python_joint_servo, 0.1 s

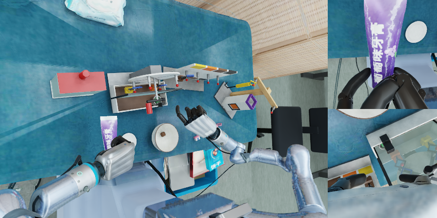R joints 41 -97 8 -76 -112 65 -56, 376 -31 141, 59 25 -77, 9 92 37, 55, tips -11 90 124, -25 133 144, -25 80 84, -39 82 69, -57 80 61. L joints -41 -54 18 -76 136 85 10, 250 259 164, -18 -15 -97, 4 -99 14, 33, tips 27 92 117, 56 118 140, 46 80 85, 53 84 62, 67 80 48. Camera 347 493 797, 4 -56 -83, -4 -83 55
right.servo_j([0.719, -1.693, 0.139, -1.327, -1.963, 1.133, -0.977])
right.gripper.move(0.055)
right.move_thumb(-0.011, 0.090, 0.124)
right.move_index(-0.025, 0.133, 0.144)
right.move_middle(-0.025, 0.080, 0.084)
right.move_ring(-0.039, 0.082, 0.069)
right.move_little(-0.057, 0.080, 0.061)
left.servo_j([-0.707, -0.949, 0.318, -1.322, 2.368, 1.486, 0.180])
left.gripper.move(0.033)
left.move_thumb(0.027, 0.092, 0.117)
left.move_index(0.056, 0.118, 0.140)
left.move_middle(0.046, 0.080, 0.085)
left.move_ring(0.053, 0.084, 0.062)
left.move_little(0.067, 0.080, 0.048)

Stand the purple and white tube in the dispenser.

right.servo_j([0.706, -1.687, 0.143, -1.320, -1.948, 1.171, -0.877])
right.gripper.move(0.062)
left.servo_j([-0.744, -0.900, 0.304, -1.388, 2.319, 1.497, 0.090])
left.gripper.move(0.000)
